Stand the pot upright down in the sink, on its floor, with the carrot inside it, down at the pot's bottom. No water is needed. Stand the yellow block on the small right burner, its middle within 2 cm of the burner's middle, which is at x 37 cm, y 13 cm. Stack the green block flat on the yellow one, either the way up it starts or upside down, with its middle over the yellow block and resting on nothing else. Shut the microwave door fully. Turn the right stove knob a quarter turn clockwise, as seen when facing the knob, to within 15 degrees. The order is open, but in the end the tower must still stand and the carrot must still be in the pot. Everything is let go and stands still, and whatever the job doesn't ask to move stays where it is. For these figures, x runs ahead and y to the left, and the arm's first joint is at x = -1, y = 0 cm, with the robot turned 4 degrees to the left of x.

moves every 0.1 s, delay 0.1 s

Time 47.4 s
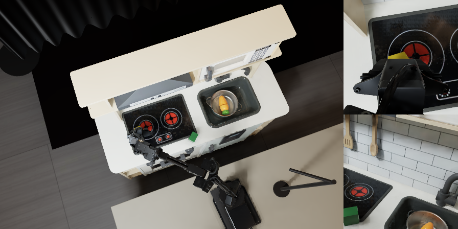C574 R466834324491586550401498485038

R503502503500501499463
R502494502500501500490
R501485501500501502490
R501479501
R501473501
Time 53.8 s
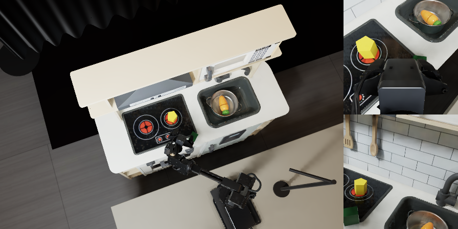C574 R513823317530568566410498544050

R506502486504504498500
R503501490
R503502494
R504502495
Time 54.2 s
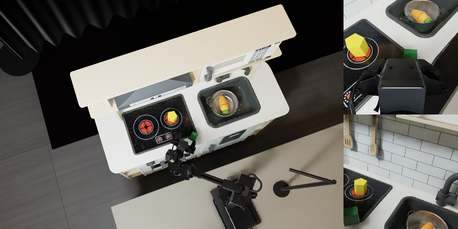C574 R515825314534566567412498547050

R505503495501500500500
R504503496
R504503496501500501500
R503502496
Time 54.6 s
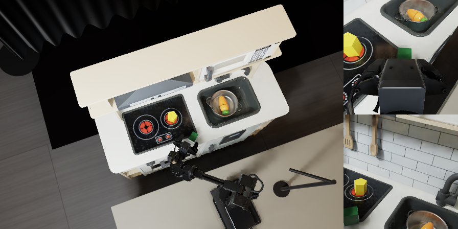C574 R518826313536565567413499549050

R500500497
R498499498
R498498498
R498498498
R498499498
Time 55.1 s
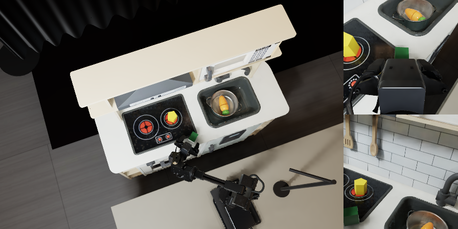C574 R519827312536565567413498549050

R499499498
hold
hold
hold
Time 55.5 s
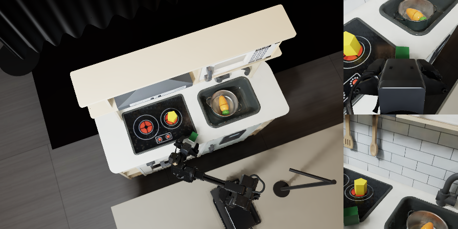C574 R518827312535565568412498548050

hold
R505508506500501499500
R509516512499502498500
R511518516499502498500
R513517518499502498500
R511513515
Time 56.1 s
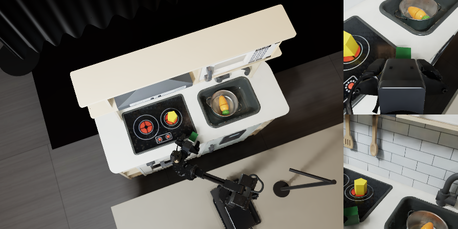C574 R520831316534565568412498547050

R510510511
R506506507500502499460
R504504503500502499460
R503502502500502499464
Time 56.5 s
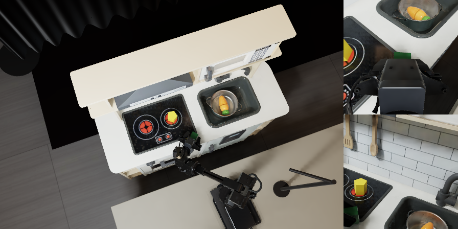C574 R522834319535564568412498547031

R502502502500501499475
R502501502500501500475
R502501501499501499475
R501494501500502501490
R500487501
R500479501
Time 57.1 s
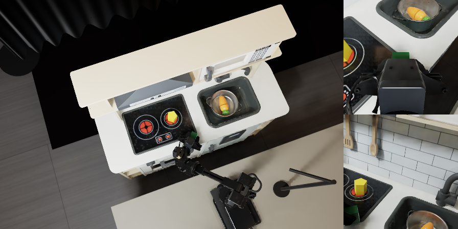C574 R522834319536564568412499548026

R500474501
R500480501
R500491500
R501496499
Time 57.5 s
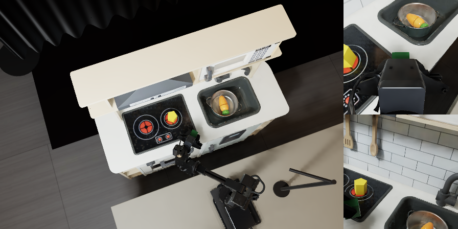C574 R522828319536564568412499548026

R501496499
R501496499
R500497499
R500497500
R500498500
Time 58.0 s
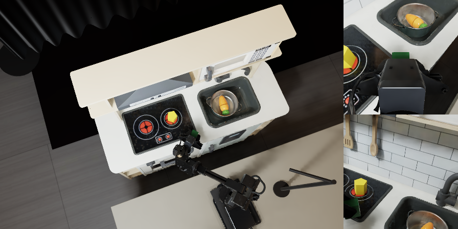C574 R523828319537564568413499548026

hold
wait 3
R493497507500498501490
R486495513500496501490
R480491519499491502490
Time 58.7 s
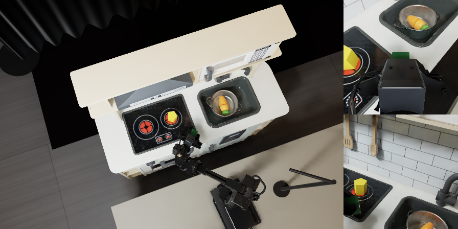C574 R521825321535564568412497547026

R476492522498487500490
R475490524498486501490
R476491524498485501490
R476492525498485501490
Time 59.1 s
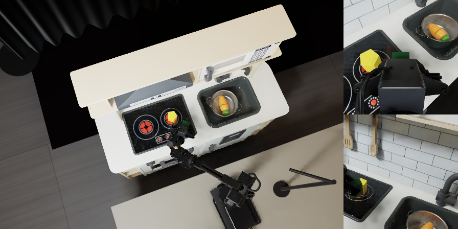C574 R511820330520567572404499528026

R476494524498486501490
R485499516499492501490
R488504513499495501490
R485506514499494500490
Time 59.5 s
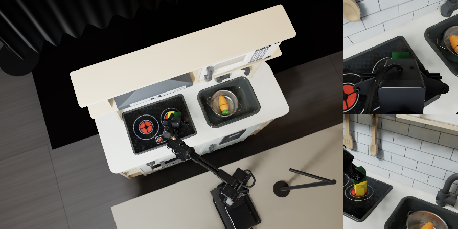C574 R505818336510568572401499515026

R485506514499495500490
R491507509499497500490
R496509505
R498511502
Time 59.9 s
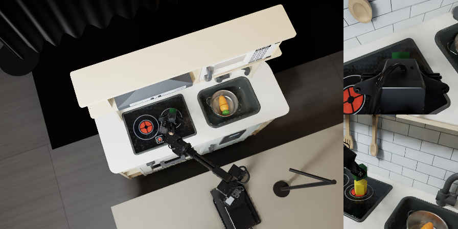C574 R500820340506569572401499510026

R499511501
R499511501499499499490
R500511501
R500512501
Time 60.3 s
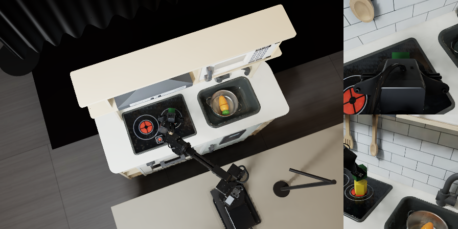C574 R499821340505569572400497509026

R500511500
R500508501500500499514
R500506501500500499514
R500505501500499499512
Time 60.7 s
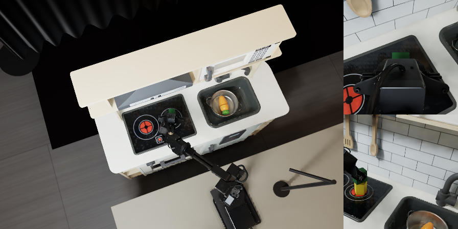C574 R500824340505570572400498509037

R500504500
R499504500
R499503501
R500503500
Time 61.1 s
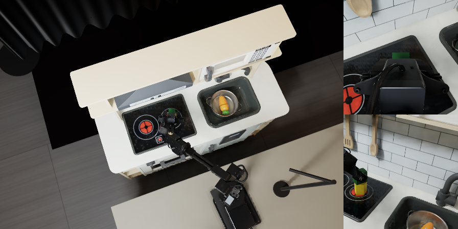C574 R500824340505570572400498509038

R500503500
hold
hold
hold
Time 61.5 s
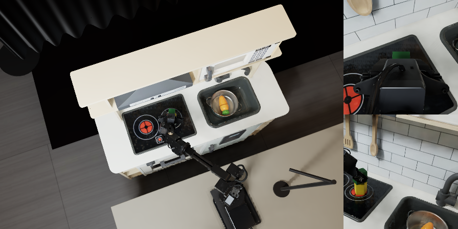C574 R500824340505570572400499509038

hold
R499488494502499503513
R497475488504497506513
R497474479503492509507
R497477473502488511500
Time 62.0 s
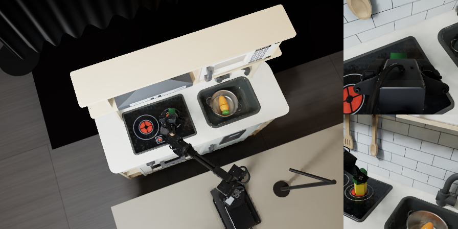C574 R500821339502568573400495507050

R499487472500486512500
R500492473499486513500
R501495475499487514500
R501496476500487516500
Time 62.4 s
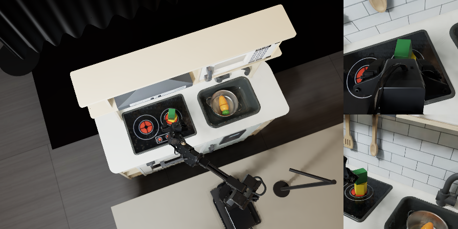C574 R499818329477567571403479489051

R502498476500488517500
R504498478499490517500
R504499478499492518500
R503500478500493518500
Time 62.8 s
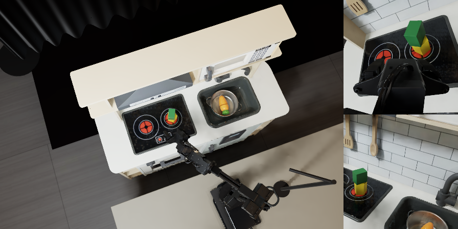C574 R499819319450559563414457473051

R504502477499494518500
R504503477499495519500
R505506477498497519500
R505509476497497517500
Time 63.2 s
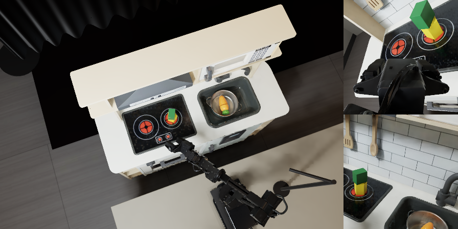C574 R499821310431545557431436467051

R506511475496498518494
R506512475496500519494
R509518476495502517490
R510522477494504515493
